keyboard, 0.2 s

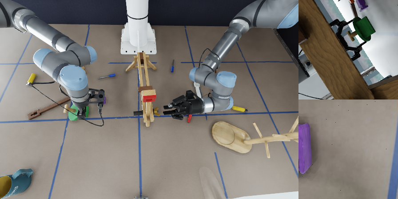R -319 652 233, -28 96 -3, 9 0 -100, 82. L 107 557 200, -99 -1 -15, 7 85 -53, 32. Camera 703, 4 91 41, 100 -5 0

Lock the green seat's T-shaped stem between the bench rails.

R> a2 f8 L> x1
